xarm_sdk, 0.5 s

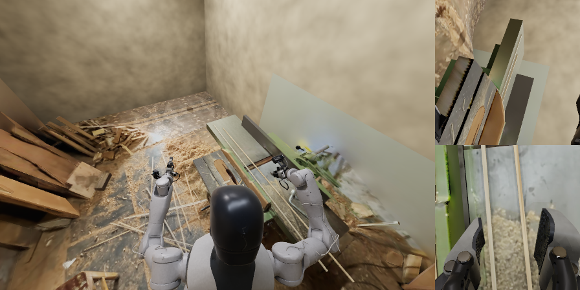R 516 -369 191, 65 24 -72, 35 -94 1, 49. L 641 340 130, 94 -3 -34, 34 5 94, 121. Camera -103 67 1113, 69 -5 -72, -4 -100 2
right.set_servo_cartesian([516.2, -369.4, 191.4, 179.2, -44.0, 20.9])
right.set_gripper_position(348)
left.set_servo_cartesian([640.8, 340.2, 129.5, 109.9, 3.6, 89.3])
left.set_gripper_position(850)

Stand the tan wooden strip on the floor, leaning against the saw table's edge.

right.set_servo_cartesian([460.3, -422.4, 81.8, 179.1, -27.1, 24.7])
right.set_gripper_position(281)
left.set_servo_cartesian([640.7, 340.4, 129.7, 110.0, 3.5, 89.3])
